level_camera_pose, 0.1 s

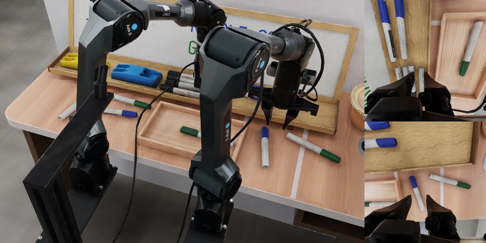R 236 680 734, 0 100 5, 91 2 -42, 36. L 64 679 883, 0 99 11, -30 10 -95, 23. Camera 765, 0 68 73, 100 0 0
R559670433500600505591502458036 L516670471500599511470510405023

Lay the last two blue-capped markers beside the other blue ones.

R554671431499600501598501479036 L506669470501600509470509405029
